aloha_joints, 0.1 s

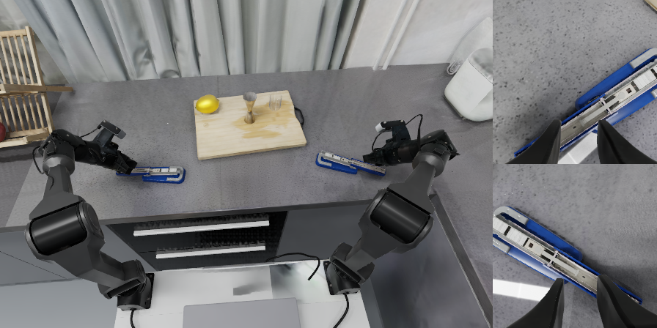R joints -46 83 -64 33 65 -64, 288 -425 84, 48 19 -86, 17 -98 -13, 26. L joints 23 86 -66 -34 67 74, 328 315 80, 35 -36 -86, -64 -76 6, 26. Camera -177 -13 781, 56 -3 -83, -7 -100 -1
[0.402, 1.500, -1.160, -0.590, 1.166, 1.289, 0.26, -0.800, 1.441, -1.109, 0.570, 1.143, -1.121, 0.26]

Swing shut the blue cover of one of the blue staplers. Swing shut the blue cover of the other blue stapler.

[0.499, 1.534, -1.121, -0.721, 1.178, 1.246, 0.29, -0.903, 1.481, -1.061, 0.684, 1.136, -1.064, 0.28]
